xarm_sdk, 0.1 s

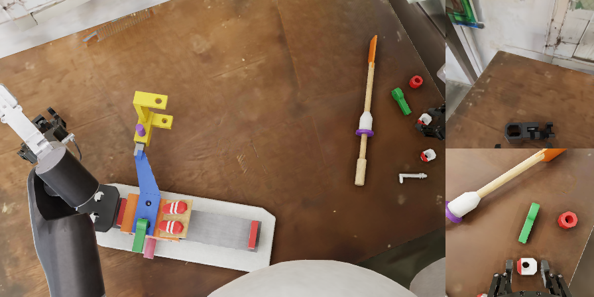R 267 -545 29, 47 19 -86, 36 -93 0, 41. L 573 207 83, 67 22 -71, 31 -95 -1, 65. Camera 154 5 979, 25 -12 -96, -44 -90 0
right.set_servo_cartesian([266.5, -545.4, 28.7, -179.9, -30.4, 21.3])
right.set_gripper_position(499)
left.set_servo_cartesian([573.3, 206.8, 82.8, -179.5, -45.0, 17.7])
left.set_gripper_position(796)

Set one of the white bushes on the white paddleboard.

right.set_servo_cartesian([268.4, -544.8, 22.8, -179.9, -30.2, 21.2])
right.set_gripper_position(516)
left.set_servo_cartesian([573.2, 206.8, 82.7, -179.6, -45.0, 17.7])
left.set_gripper_position(797)
